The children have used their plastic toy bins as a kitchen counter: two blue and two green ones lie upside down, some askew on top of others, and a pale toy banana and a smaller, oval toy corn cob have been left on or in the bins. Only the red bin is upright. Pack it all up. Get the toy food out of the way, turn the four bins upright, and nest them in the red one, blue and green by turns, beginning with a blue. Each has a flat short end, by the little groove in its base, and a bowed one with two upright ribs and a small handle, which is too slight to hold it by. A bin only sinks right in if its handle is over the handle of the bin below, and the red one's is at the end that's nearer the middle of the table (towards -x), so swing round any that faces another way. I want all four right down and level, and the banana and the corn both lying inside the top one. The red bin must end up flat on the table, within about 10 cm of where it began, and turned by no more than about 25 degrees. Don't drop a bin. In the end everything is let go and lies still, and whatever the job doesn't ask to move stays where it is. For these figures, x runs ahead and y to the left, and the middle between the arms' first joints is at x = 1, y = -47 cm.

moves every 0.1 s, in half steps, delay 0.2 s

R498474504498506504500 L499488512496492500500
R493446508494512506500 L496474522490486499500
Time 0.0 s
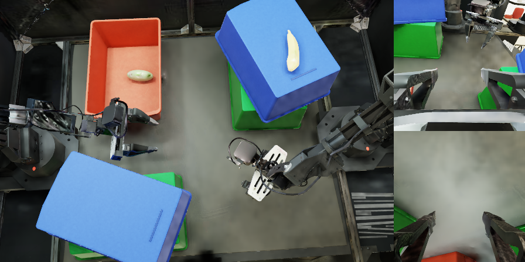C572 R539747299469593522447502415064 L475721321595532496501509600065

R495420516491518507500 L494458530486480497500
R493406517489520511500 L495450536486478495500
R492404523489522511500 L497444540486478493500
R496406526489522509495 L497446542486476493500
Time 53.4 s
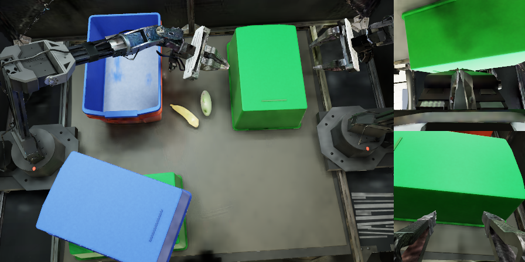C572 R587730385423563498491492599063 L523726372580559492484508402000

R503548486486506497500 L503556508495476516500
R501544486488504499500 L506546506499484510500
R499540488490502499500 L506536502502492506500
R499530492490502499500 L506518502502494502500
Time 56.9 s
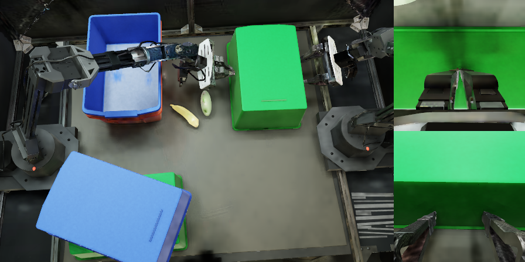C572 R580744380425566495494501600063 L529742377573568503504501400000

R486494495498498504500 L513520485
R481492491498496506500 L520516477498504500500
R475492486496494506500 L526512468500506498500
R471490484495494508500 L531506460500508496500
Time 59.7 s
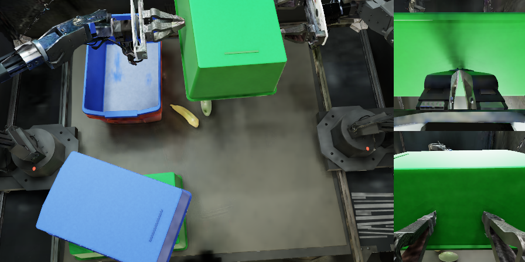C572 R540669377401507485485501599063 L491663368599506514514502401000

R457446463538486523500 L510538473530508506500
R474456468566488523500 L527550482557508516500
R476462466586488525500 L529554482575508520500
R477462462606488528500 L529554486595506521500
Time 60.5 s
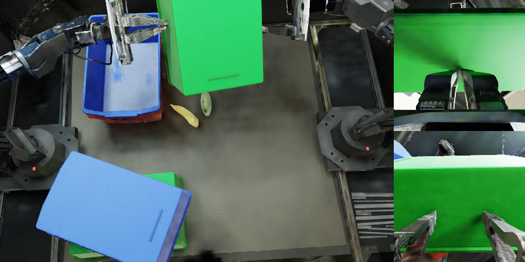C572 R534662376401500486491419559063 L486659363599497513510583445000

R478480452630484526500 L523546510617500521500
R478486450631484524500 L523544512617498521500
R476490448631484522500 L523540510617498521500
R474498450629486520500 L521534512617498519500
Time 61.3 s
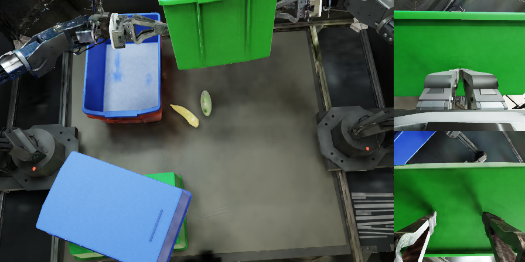C572 R535661374401500485513448416063 L485661367599498516487551585000

R475488464585488516500 L532524480577510514500
R451492458549490510500 L506536476541512511500
R425500452520492502500 L478550472511512511500
R431498455504492500500 L484554477495512510500
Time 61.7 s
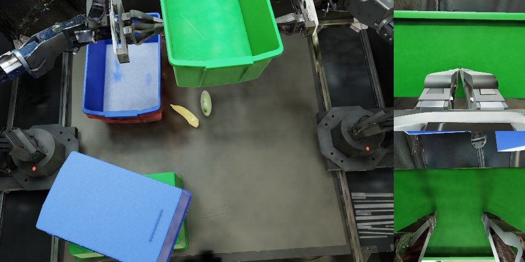C572 R534663373401503485515499401063 L484660367599496515485501599000

R429500459500494500500 L477564484493512512500
R421500460500494500500 L467572487491512513500
R428494465 L473566488489512511500
R424486466500496502500 L468564494489510511500
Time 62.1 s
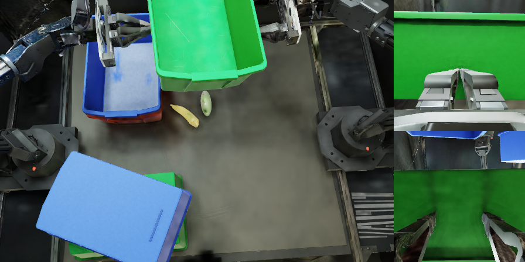C572 R524669371401508487513501401063 L474662365599498513487498599000

R418482470500496504500 L458568499489510511500
R428480472500496506500 L466564499489510511500
R424478470500496506500 L462562501487510511500
R416480472500496506500 L454562503487512511500
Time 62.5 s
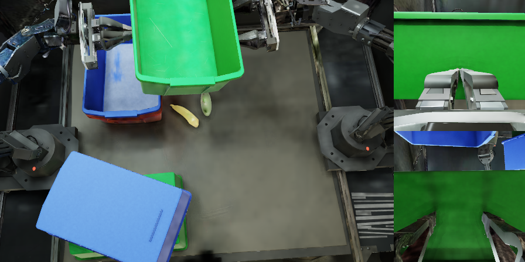C572 R515673371401512489511501401063 L466666366599500513487498599000

R426476470500496506500 L464554501487510509500
R422474470500496506500 L462556501487512507500
R414478471500496506500 L454554503487512507500
R422474470499494508500 L464550503488512505500
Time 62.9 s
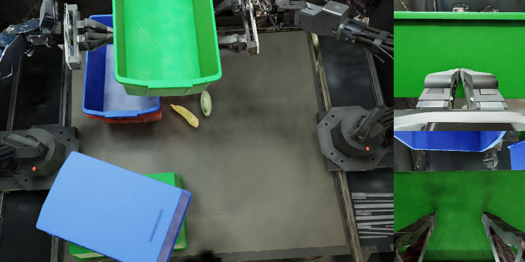C572 R506678372402515491509501400063 L456671367599505511489498599000

R420474470499494508500 L462554505488512505500
R414476469499496508500 L455554507487514507500
R422466466499494510500 L463550505486512505500
R420470466499494508500 L464548503488514503500
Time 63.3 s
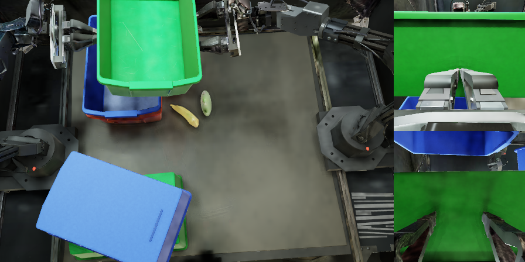C572 R494683373402518494507501400063 L444677370599511510490497599000

R414472467501494508500 L457548507490516503500
R420468464501494510500 L468540504490514501500
R427470462501494510500 L474536504490514499500
R433468463499494508500 L482532503492514499500
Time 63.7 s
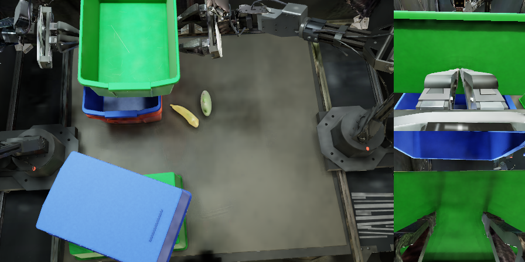C572 R484688375402521495505501400063 L433684373598517508492499600000

R435466461499494508500 L486532501492516499500
R443464460499492510500 L492526497492516497500
R449464456499492510500 L502524494492514495500
R457460455501492510500 L511522493492514493500
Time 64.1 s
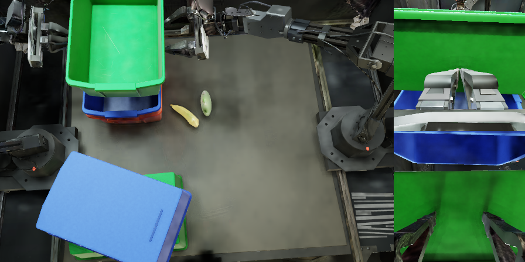C572 R478691377403523497504501400063 L427688375598521507493500600000

R461456455501492510500 L515520491492514493500
R464450451501492512500 L517518489492514493500
R465452453501492512500 L517516489492512493500
R465448453499492512500 L519514489493512491500
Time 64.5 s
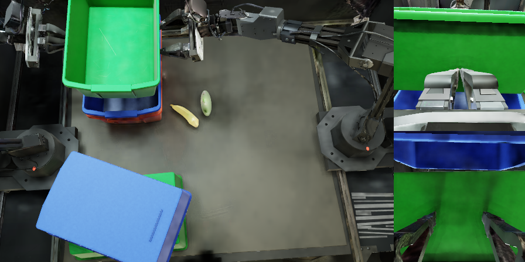C572 R475695377403525497503501400063 L424691376597523507493500600000

R466448451499490512500 L519516489493512491500
R465446453499492512500 L521516488493514491500
R468442451499492514500 L523514486493514491500
R470438450499490514500 L525508486493514491500
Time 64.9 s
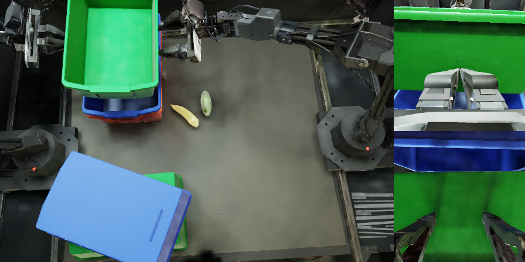C572 R474698378403526497503501400063 L423693376597525507493499600000

R472436450499490514500 L525506484493512491500
R472434450501490514500 L527504486493512489500
R474434450501492514500 L527504486493512489500
R474434450499490514500 L527504486493512489500
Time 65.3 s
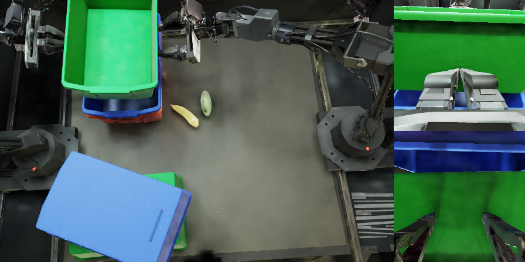C572 R473698378403526497503501400063 L423694376597525506494499600000

R474434452501492514500 L527504486493512489500
R474434450501492514500 L527504486493512489500
R473434454499492514500 L525508490491512489500
R475432458497492514500 L523512492489514489500
R475440462495490514500 L516528497487512489500
R476450468495490516500 L514538499487512489500
R476468466495490514500 L516548499487510489500
R478478466497492514500 L516556499489508491500
R481490462499490512500 L516560495489506491500
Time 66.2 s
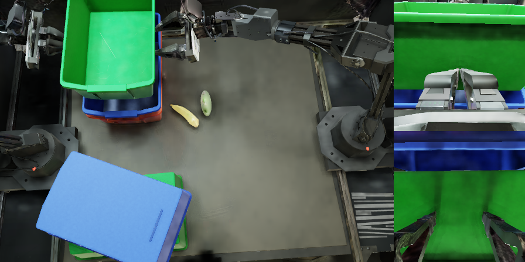C572 R473699378403525497503498400063 L422698377597525503496502600000

R481500458499490510500 L519558491489506491500
R481510456499490508500 L521554488489506489500
R481510456499490508500 L521552488491506489500
R485502461499492508500 L519542489491504489500
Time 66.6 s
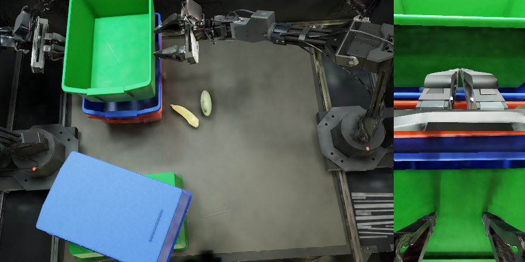C572 R472704379403523496503498400063 L422708378597525502497503600000

R487496463499492508500 L517532489491504491500
R488484469500494506500 L515522491491502491500
R490478473500494506500 L510516495491500491500
R492474475500494506500 L513512493491502491500
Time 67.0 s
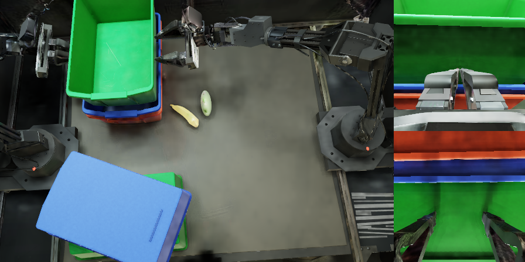C572 R472709379403523496503498400063 L422713378597525502497503600000

R494474479500496506500 L509510493490500493500
R493472481502496506500 L509510493492500493500
R495474486502496506500 L506510494492500493500
R495476486502496506500 L509508493492500493500
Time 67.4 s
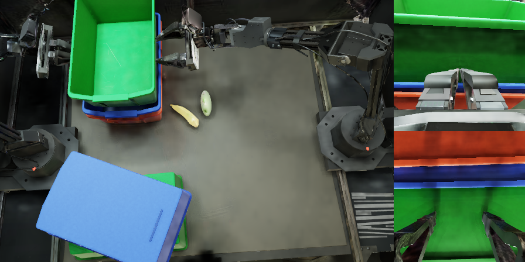C572 R472711379403523496503497400063 L422713378597525502497504600000

R497484486502498504500 L509508493494500494500
R497486488 L509508493496498496500
R497488488502498504500 L509506491
R499488486 L507506486498500496500
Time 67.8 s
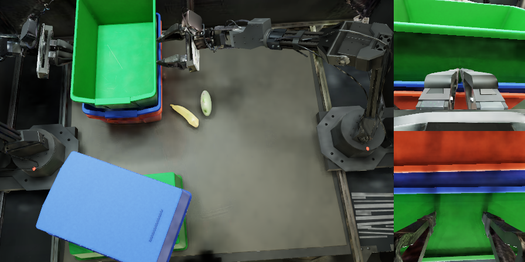C572 R473713379403525496504498400063 L422714378597526503496503600000

R499486484502498504500 L505506486
R501486484 L503506486498500496500
R501484484504498506500 L501506486496500494500
R505480484504498506500 L497504488496500494500
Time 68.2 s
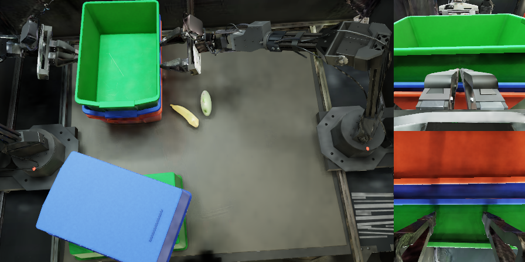C572 R474717378404527496503498400063 L422713377596527504496500600000

R509482485 L493504489496498494500
R513474491 L491500489496498494500
R515466493 L489498489494498494500
R514436499502500506500 L486476493494500494500
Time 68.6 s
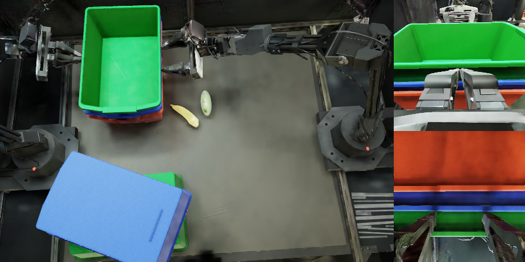C572 R475720376404527496504499400063 L421713376596528504496498600000

R516410501504500506500 L484456495495498492500
R514418507503500508500 L488466499495498492500
R508440507503500508500 L490490501494498494500
R504454506503502508500 L494504504492498493500
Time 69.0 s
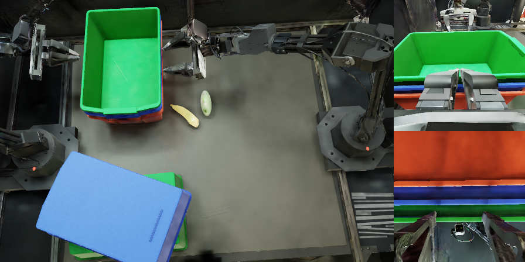C572 R477716375404528495505498400063 L419708374596527504497498600000

R503456508503502508500 L494506504492498495500
R503454508503502508500 L494506504494498496500
R503456508504502506500 L494508506494498496500
R503466508 L494508504494498496500
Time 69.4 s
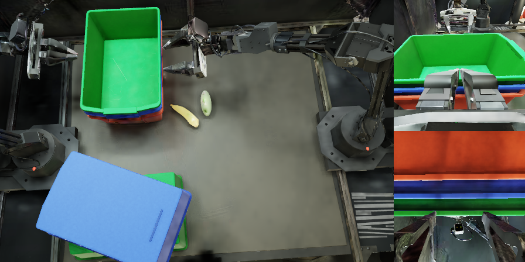C572 R477714375404527495505499400063 L419706374596527504497498600000

R501482508 L498504504
R500488504
R500490504
R500492504
